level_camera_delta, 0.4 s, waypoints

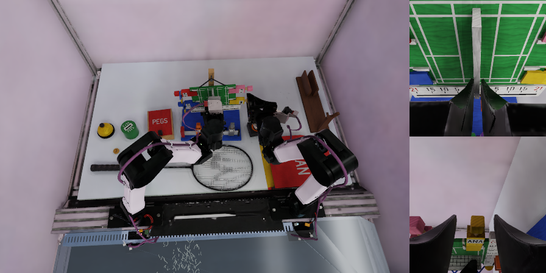R 168 802 589, -4 1 100, 8 100 -1, 47. L 25 804 564, 2 0 100, 100 -10 -2, 6. Camera 978, -1 88 47, 100 2 0

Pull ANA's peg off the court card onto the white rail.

R500502500499499500495 L500500500500500499494
